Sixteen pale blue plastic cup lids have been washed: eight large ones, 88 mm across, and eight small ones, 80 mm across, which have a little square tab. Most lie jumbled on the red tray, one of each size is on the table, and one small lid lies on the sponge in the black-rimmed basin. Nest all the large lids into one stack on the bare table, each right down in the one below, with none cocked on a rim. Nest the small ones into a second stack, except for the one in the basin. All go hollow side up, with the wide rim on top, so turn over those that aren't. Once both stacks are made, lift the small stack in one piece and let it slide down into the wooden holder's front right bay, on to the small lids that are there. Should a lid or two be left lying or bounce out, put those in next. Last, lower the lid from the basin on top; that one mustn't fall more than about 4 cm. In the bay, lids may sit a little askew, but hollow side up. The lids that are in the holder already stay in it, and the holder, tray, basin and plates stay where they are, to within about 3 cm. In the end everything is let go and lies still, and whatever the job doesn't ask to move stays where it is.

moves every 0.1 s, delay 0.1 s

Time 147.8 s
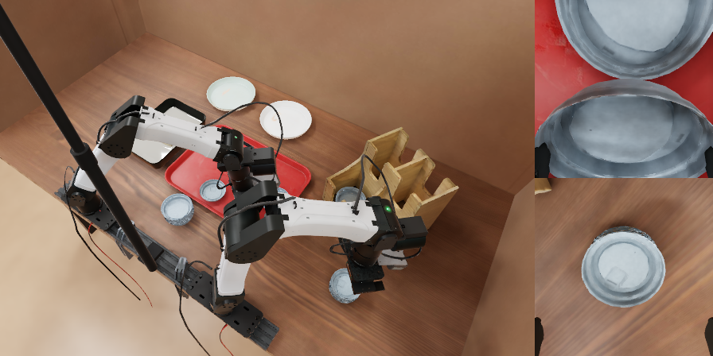C555 R550710334499600501513501401095 L483723398513599506530501405087

L422459490499517507500
L417470489499519510500
L417473487497520510500
L420472485496520509500
L433475485495519506500
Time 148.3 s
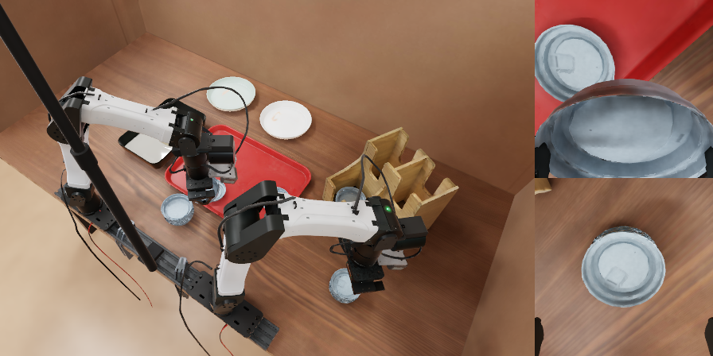C555 R550710334499600501513501401095 L447712397495600505512506401087

L446480486495517504500
L465492488495513501500
L478500490496510500500
L488506491496507500500
L495508492496505498500
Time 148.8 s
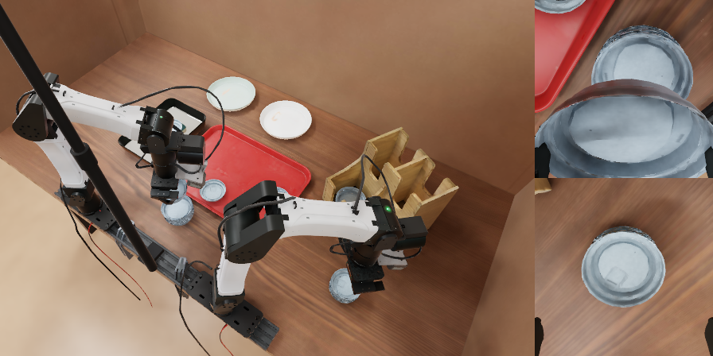C555 R550710334499600501513501401095 L431711395488599504500504400087

L499503492497504497500
L499498492497504497500
L500494492497504497500
L500494493497504497500
L501494493497504497500
L501494493497503497500
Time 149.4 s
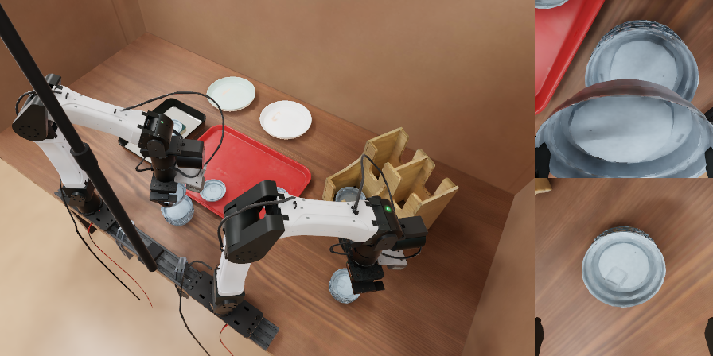C555 R550710334499600501513501401095 L431713394488599503499503400087

L501494494497503497500
L500496495498502498500
L500498497
hold
hold
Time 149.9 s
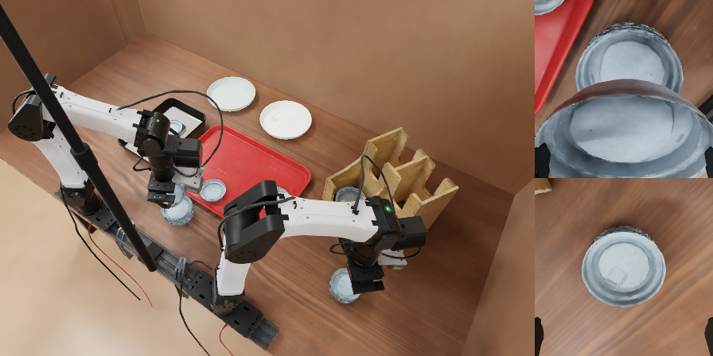C555 R550710334499600501513501401095 L431712393491600501496501400087

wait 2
L502510500501499503500
L503520499501500506500
L503527499501499509500
L500530499501499511500
L499526500501499510500
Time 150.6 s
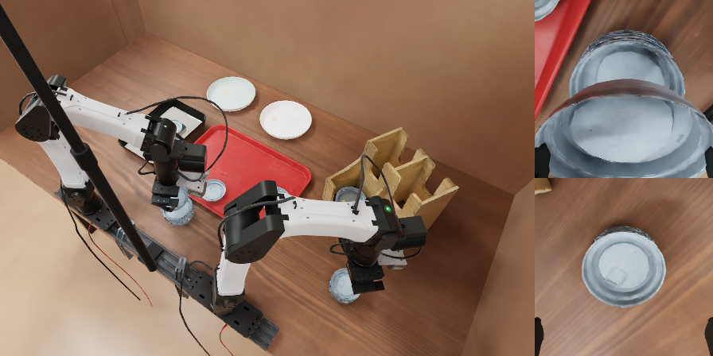C555 R550710334499600501513501401095 L432717392485599501495501400087

L499523500501499508500
L499522501501499508500
L498522501501499508500
R490501508500496500500 L498517501501499507500
R481501516500491500500 L499511501501499505500
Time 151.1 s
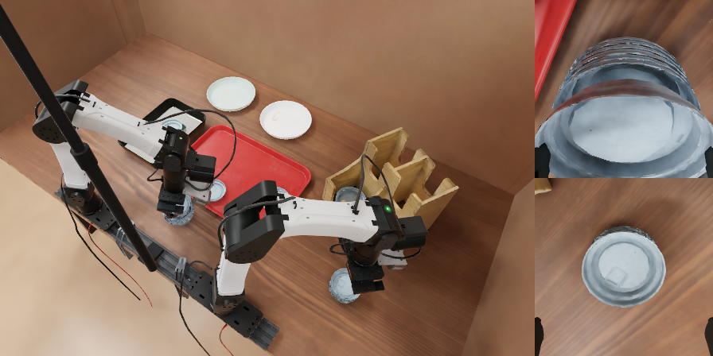C555 R550710335499600501514501401095 L432724392478598501495500400087

R462502530500483501500 L499507501501499503500
R449501538500477500500 L499506501
R442501544500472500500 L499506501
R440502546500471499500 L499506501
R438504547500470500500 L500506501501499502514
